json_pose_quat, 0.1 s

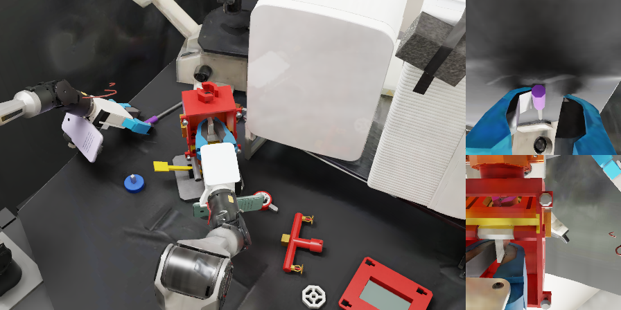R 468 6 213, 71 70 -9, -70 71 -1, 10. L 522 267 16, 60 -14 -79, 24 97 0, 37. Camera -191 -482 1119, 53 34 -78, 54 -84 0
{"right": {"position": [0.468, 0.006, 0.213], "rotation": [0.624, -0.283, 0.683, 0.253], "gripper": 0.010}, "left": {"position": [0.522, 0.267, 0.016], "rotation": [0.323, 0.114, 0.939, -0.037], "gripper": 0.037}}

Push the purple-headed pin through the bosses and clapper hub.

{"right": {"gripper": 0.000}, "left": {"position": [0.522, 0.263, 0.014], "rotation": [0.323, 0.115, 0.939, -0.038]}}
